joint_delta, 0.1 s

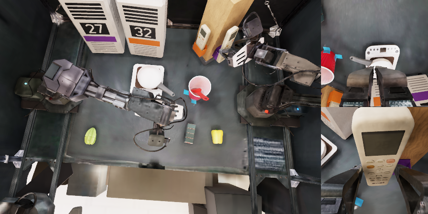R joints -21 -50 54 -30 39 48, 162 -250 234, 57 53 -62, 61 -78 -10, 45. L joints -18 36 -48 18 114 76, -86 5 216, 33 13 -93, -2 99 13, 0. Camera -266 -15 873, 26 1 -97, 7 -100 1

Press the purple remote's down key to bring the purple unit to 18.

R445502540440439518455
